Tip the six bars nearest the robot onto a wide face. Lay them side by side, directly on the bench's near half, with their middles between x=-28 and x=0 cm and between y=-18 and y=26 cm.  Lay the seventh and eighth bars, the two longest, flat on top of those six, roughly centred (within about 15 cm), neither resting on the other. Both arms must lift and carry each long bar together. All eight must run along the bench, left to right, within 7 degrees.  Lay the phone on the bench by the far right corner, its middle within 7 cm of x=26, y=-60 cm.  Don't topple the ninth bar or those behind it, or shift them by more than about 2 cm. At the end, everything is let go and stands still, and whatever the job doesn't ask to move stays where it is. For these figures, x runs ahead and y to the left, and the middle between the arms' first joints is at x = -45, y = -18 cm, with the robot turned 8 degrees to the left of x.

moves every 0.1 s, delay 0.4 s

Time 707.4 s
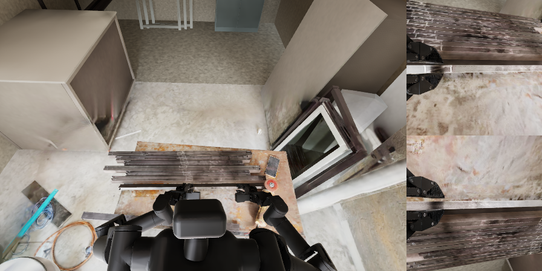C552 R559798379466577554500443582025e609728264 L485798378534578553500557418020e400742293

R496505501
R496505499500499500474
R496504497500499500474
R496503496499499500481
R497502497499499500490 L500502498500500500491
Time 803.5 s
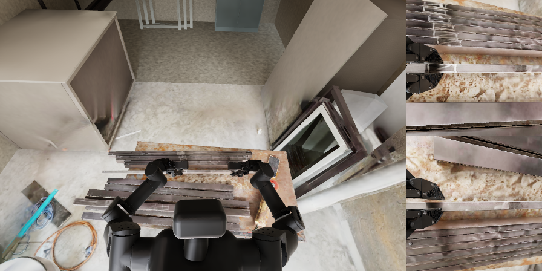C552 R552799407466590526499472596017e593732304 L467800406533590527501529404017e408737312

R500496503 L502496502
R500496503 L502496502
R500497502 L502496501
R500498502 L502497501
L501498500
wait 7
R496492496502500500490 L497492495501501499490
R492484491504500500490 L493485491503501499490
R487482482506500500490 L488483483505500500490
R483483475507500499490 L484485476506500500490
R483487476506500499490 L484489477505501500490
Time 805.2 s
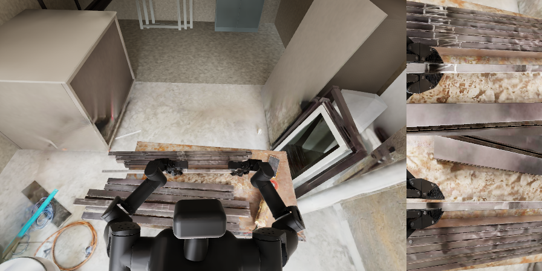C552 R552799407466590527499471596017e593732304 L467799407533590528501529404017e408737312

R482494473505500500490 L483496476505501500490
R482499469505501500490 L483501474505502500490
R480502465504501500490 L481505471504502500490
R487502476 L488504481
R486502476503501500490 L488505481502501500490
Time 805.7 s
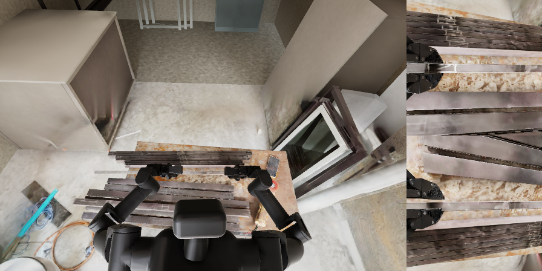C552 R545790398466587537500461592017e598734293 L460789398534586537500539408017e396735301

R483501472505502500490 L484504478504502500490
R478505464504501500490 L479506471504502501490
R485504475 L486506480
R485504475502500500490 L486506480502501500490
R482501472505501500490 L483504478504502500490
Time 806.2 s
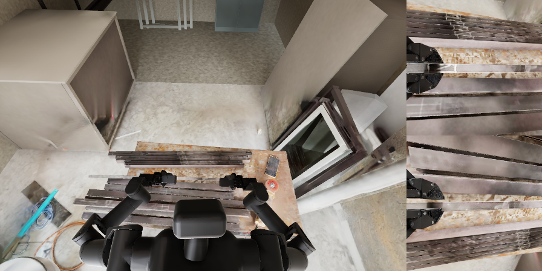C552 R538789386468583545503454589018e599737281 L453789388536583542497546411017e387732288

R479505466503501500490 L480507473503502501490
R483509473502500500490 L484512478
R486512480502500501490 L487515483501501501490
R491514488 L492518490
R495516493 L496520495
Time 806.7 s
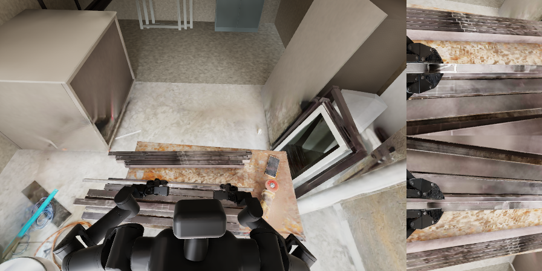C552 R530791373470580551505448585017e598739270 L445790378538580547495553415017e378724276

R497511498 L498515498
R497505499 L498510499
R497502498500499500514 L498506499500499500514
R498501497499499500507 L498505497500499500507
R498500495 L497502496
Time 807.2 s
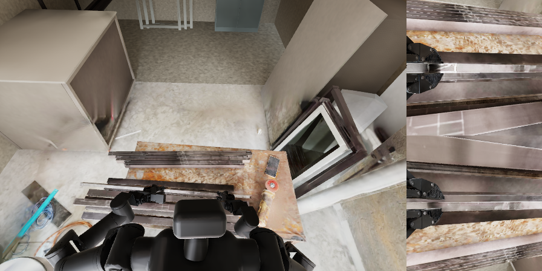C552 R527797367470579554506446584017e597740263 L442796373538579548493554416017e375720271

R499498494 L495501496
R503489485 L489492489
R506480477 L484484480
R503486483 L487490485
R500496492 L493501493
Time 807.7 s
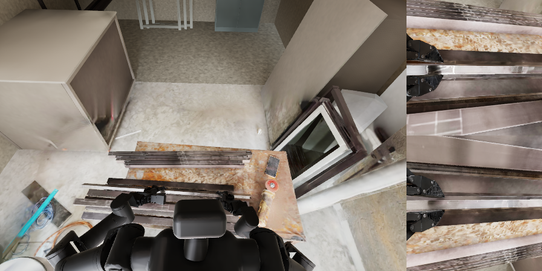C552 R527798366469579553506446584024e597740263 L443797372539578548494554416024e375720270

R500501497 L495505499
R500500498 L495504500
R499500498 L495504500
R499500498 L495504500
R499500498 L495504500
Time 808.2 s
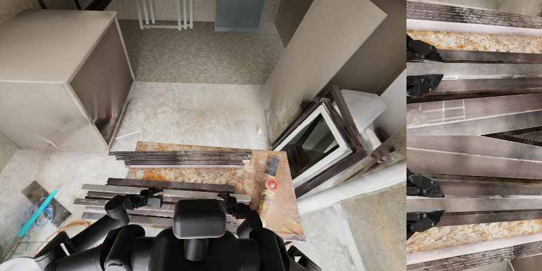C552 R528793361469579553506446584024e600737259 L440792367539578548494555416024e371712267

R499500498 L495504500
R499500498 L496503500
L498502499
L499502499
hold
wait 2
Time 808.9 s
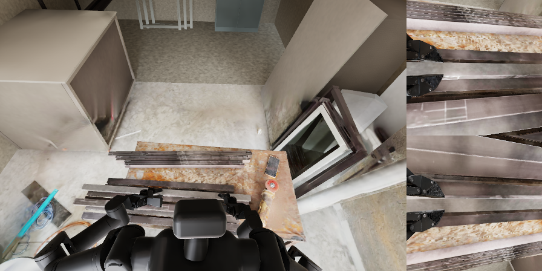C552 R528793361469579553506446584024e600736259 L439792367538579549494554416024e371711267

hold
R504488497 L494489500
R508476495 L490477499
R513464495501501500511 L486463500500501501511
R515458494501501500511 L483458497500501501511
R513463494501500500513 L485462498501500501513
R511470496500500500508 L488471498500499500508
R507485498500501500505 L495484500500500499505
R503494501 L499494501
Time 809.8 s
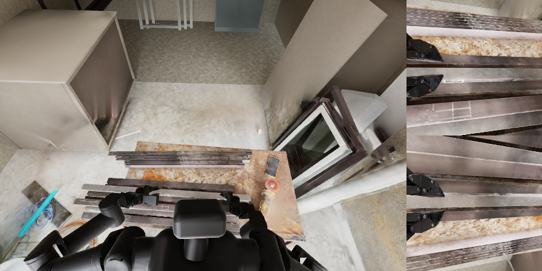C552 R531784358469579553506446584026e603733258 L436784366538579548494554416026e369706266

hold
hold
R502500501
R502500501
R501500501
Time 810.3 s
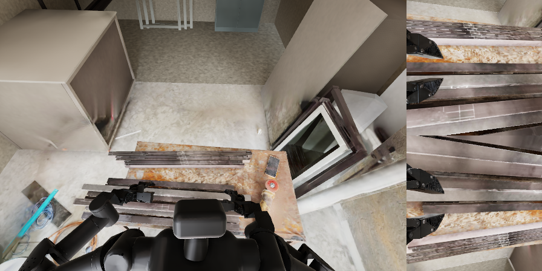C552 R535773356469579553506446584039e608728258 L431773366538579548494554416039e369704259

hold
hold
hold
hold
hold
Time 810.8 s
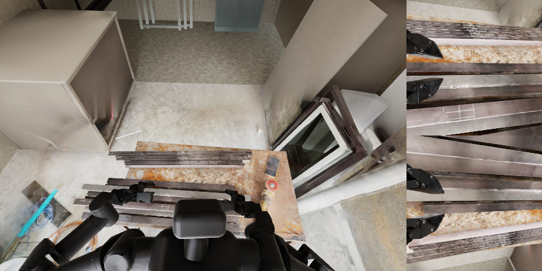C552 R535773356470579554506445584039e608728257 L431773365538579548494554416039e369704259

hold
hold
hold
hold
hold
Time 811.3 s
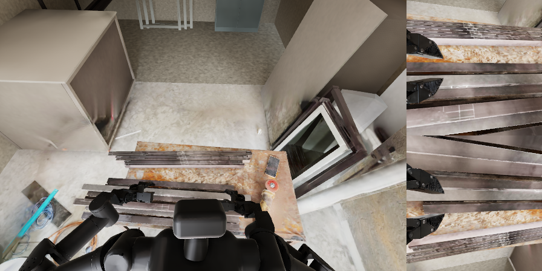C552 R535773357470579554506445584039e608728257 L431773365538579548494554416039e369704259

hold
hold
hold
hold
hold
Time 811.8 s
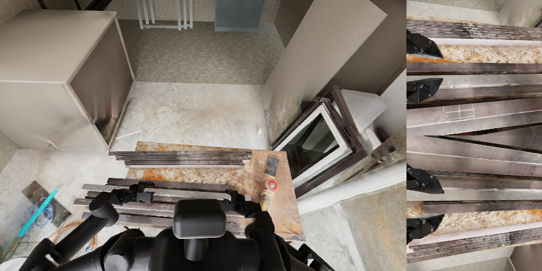C552 R535773357470579554506445584039e608728258 L431773365538579548494554416039e369704259

done
